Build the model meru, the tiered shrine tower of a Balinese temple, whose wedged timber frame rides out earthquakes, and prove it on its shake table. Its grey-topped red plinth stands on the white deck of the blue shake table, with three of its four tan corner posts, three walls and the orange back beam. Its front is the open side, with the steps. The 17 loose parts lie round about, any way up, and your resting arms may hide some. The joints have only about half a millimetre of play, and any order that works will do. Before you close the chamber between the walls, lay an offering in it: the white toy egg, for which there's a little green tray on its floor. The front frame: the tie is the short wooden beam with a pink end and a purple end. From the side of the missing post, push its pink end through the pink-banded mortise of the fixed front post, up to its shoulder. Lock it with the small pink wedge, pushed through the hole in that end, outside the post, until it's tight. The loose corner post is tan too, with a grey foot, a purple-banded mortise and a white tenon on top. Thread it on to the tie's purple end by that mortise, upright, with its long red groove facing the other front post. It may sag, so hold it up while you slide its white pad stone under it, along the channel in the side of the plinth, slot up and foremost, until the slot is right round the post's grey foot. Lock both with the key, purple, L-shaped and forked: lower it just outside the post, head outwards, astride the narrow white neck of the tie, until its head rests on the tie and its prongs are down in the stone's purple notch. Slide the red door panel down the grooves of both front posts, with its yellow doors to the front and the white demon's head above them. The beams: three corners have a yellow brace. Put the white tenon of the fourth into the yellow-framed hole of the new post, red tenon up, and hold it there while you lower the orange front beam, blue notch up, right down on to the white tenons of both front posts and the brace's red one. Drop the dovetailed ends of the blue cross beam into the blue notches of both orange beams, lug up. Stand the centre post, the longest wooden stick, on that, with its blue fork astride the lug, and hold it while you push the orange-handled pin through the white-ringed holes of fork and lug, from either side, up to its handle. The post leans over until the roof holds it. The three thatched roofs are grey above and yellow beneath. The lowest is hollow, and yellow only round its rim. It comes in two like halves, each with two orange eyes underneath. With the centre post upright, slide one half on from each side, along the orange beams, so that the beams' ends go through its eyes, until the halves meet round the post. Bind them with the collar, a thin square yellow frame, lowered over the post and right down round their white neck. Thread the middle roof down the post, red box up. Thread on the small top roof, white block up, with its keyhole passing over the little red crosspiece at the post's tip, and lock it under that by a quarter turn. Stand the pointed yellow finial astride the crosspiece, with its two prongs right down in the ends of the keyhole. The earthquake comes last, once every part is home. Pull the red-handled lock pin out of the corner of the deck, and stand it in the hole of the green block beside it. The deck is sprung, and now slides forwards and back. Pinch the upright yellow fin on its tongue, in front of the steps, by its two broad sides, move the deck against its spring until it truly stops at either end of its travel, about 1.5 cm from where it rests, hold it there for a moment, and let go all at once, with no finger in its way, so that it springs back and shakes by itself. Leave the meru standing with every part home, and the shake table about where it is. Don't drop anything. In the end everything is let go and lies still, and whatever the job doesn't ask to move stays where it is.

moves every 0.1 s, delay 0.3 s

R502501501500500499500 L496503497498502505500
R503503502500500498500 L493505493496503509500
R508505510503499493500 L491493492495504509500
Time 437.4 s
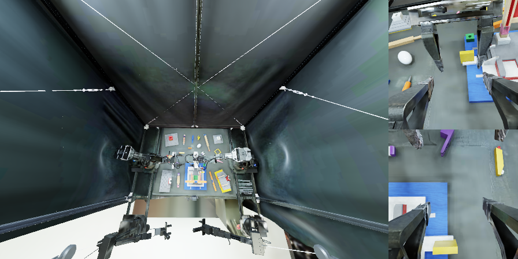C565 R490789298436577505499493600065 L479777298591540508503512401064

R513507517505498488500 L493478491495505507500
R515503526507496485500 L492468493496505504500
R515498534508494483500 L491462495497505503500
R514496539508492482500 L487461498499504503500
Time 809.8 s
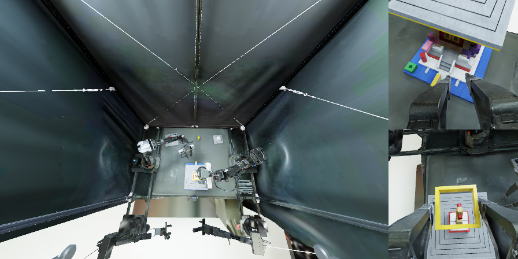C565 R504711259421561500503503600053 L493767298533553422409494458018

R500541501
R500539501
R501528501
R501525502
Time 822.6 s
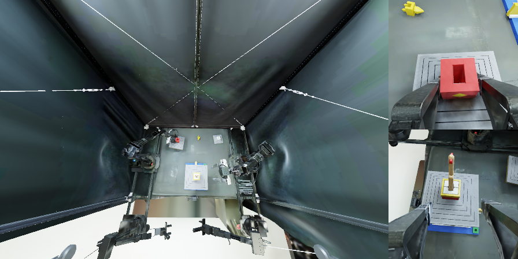C565 R531698262417554492488497599061 L463778346570569480486485402042

R498496501 L540450473511502506490
R498496501 L538445471512499502490
R498496502 L536441470512498499490
R499497501 L533438469511496495490
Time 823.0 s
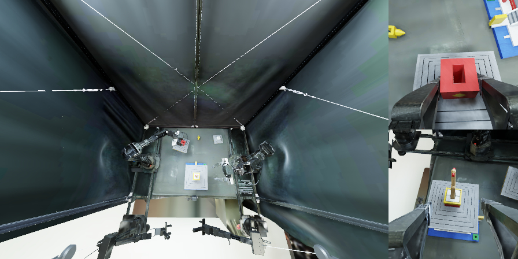C565 R531694262415552491487497599061 L478764335558579480480490402042

R498498501 L531436469510495493490
R498499501 L527433467508494490490
L524432465506493487490
L519430464504493485490
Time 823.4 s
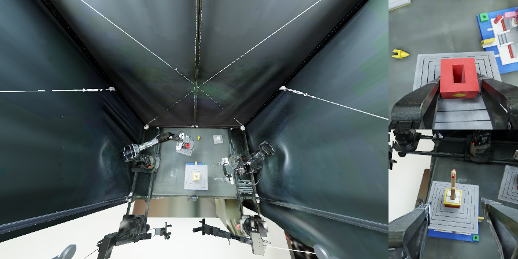C565 R531693262415552491487497599061 L489746323559581491484501401042

L516427464503493483490
L511426465501493482490
L507426464498493481490
L502426464496494481490
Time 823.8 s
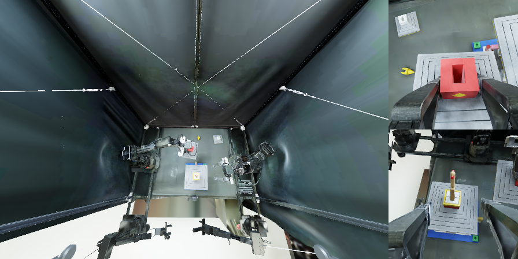C565 R531693263415551491488497599061 L496725309569573500492507401042

L499428463495494481490
L502441461495496484490
L505453457496499488490
L513474456497500493490
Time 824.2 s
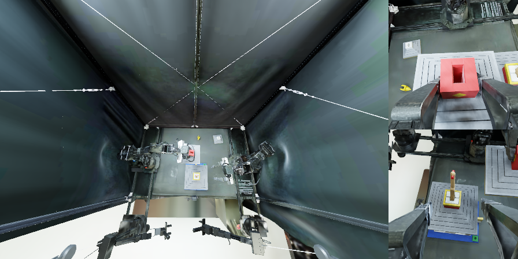C565 R531693263415551491488497599061 L498703295581559502500504400042

L520490455498501497490
L521498458
L519500461500501499490
L515499466
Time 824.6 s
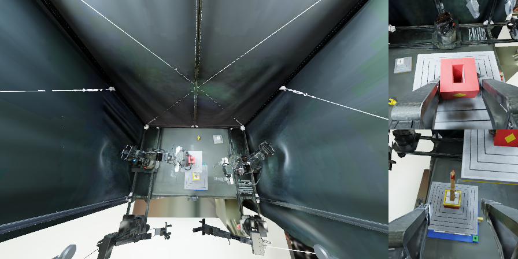C565 R531693263415551491488497599061 L501693278586552499499499400042

L512499469500500498490
L511498474
L511497480
L508495490
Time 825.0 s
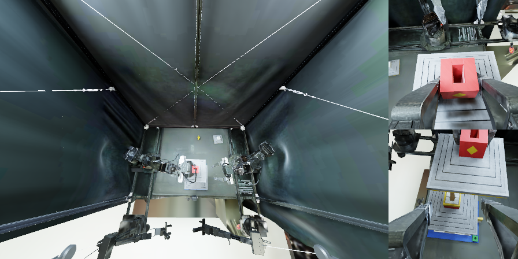C565 R531693263415551491488497599061 L506695265585553497497500400042

L506494497
L504493501
L504493502499499497490
L503493501499499497490
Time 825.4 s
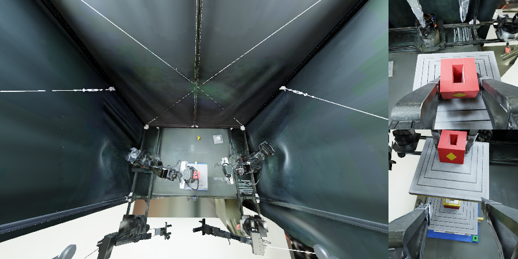C565 R531693263415551491488497599061 L508696259585553497496500400042

L503492502499499497490
L503494502
L502496501
L501498501
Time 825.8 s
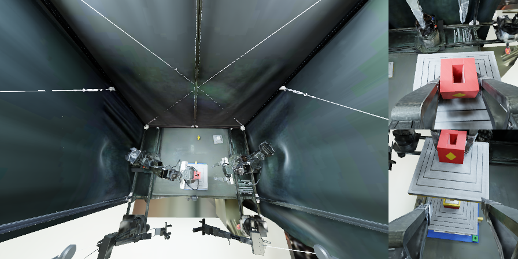C565 R531693263415551491488497599061 L508695260585552497497500400042

hold
hold
hold
L501501499
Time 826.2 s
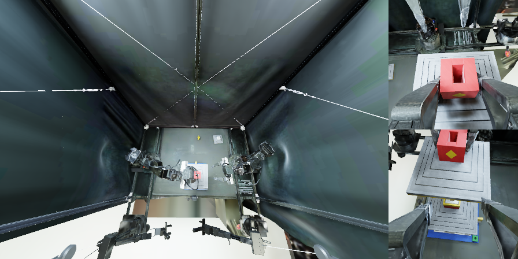C565 R531693263415551491488497599061 L509694260586551497497499400042

L502504499499500499490
L501506499
L500510500500499501490
L497510503
L496509503
L496506502
L496501502
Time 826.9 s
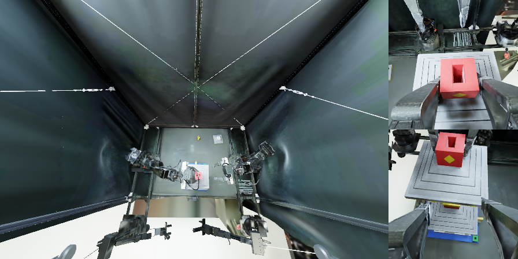C565 R531693263415551491488497599061 L510697259586551497498498400042

L495498502
L495497502
L496498501
hold
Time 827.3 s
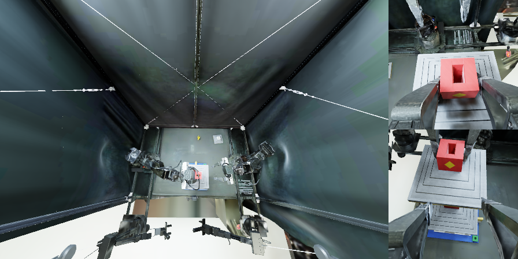C565 R531693263415551491488497599061 L510699259586551498498499400042

hold
hold
hold
hold
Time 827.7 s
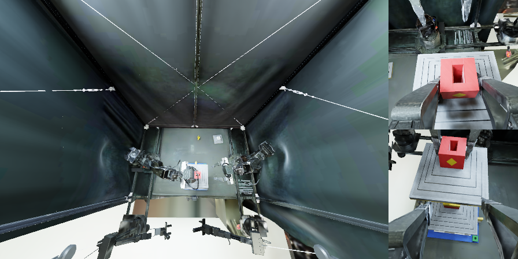C565 R531693263415551491488497599061 L509698260586551498498499400042

hold
L500500500
L500504500
L500505499
L500506500
L500506500
L500505499
L500506499
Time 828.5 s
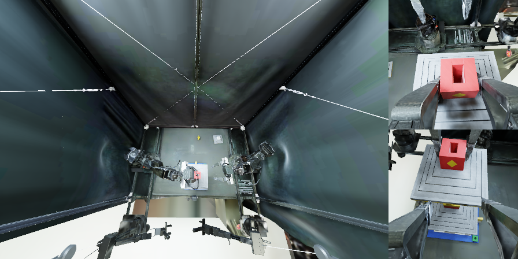C565 R531693263415551491488497599061 L509700260586551498498499400042

L500506500
L500506500
L500504500
L500502500
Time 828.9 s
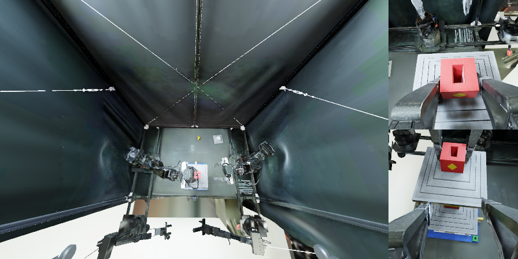C565 R531693263415551491488497599061 L509702260586551498498499400042

hold
hold
L501502499
L502504497
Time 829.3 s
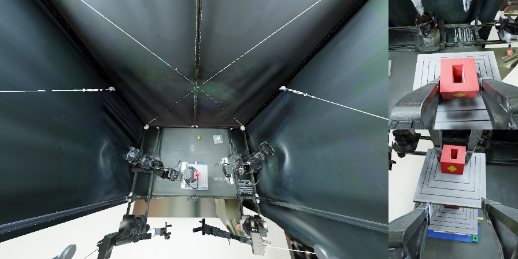C565 R531693263415551491488497599061 L509703260586551498498499400042

L502509498
L501515498
L500517498
L500516498
L500515499
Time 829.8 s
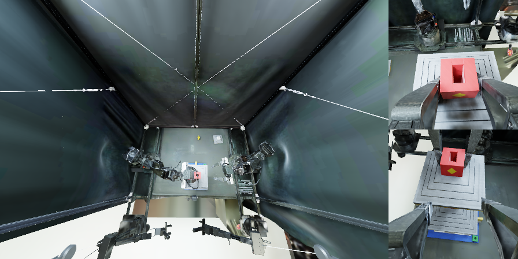C565 R531693263415551491488497599061 L509706260586551498499499400042

L500513500
L500511500
L500509500
L500509500
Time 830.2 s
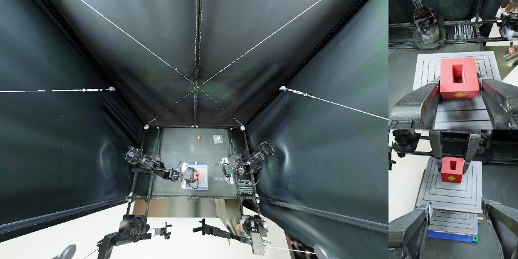C565 R531693263415551491488497599061 L509711260586551498498499400042

L500506501
L500506500
L499506501
L500506501
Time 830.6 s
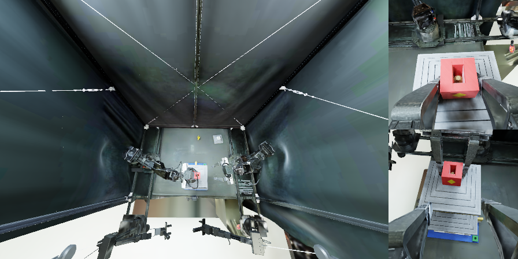C565 R531693263415551491488497599061 L509714260586551498498499400042

L500503501
hold
hold
hold
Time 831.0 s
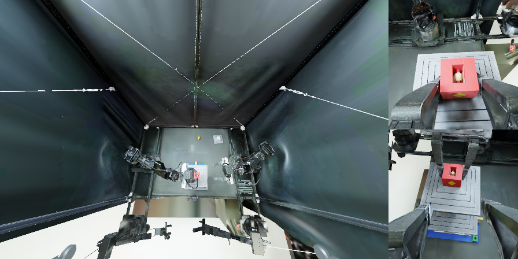C565 R531693263415551491488497599061 L509715260586551498498499400042

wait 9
L501503498
L502506497499501499490
L502513498
L501518499
L500523499
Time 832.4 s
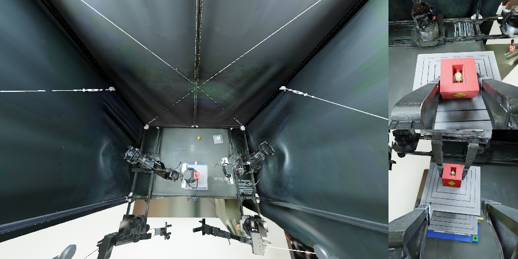C565 R531693263415551491488497599061 L509716259586550497498498400042

L501527499
L501523500
L500519500
L500516500
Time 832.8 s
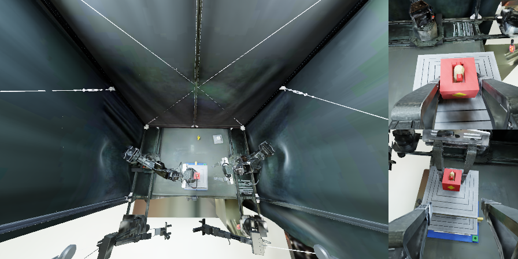C565 R531693263415551491488497599061 L509721259587549497497498400042

L500514500
L499512501500499501490
L499510501
L499507501
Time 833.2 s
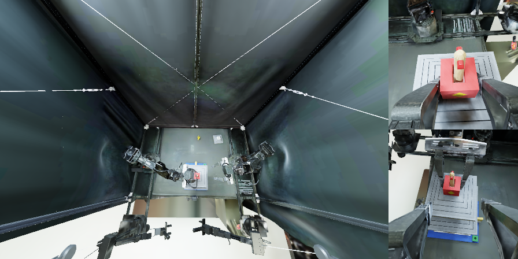C565 R531693263415551491488497599061 L509727259587550497497498400042

L500507501501500501490
L500508501
L499506501
L500506501
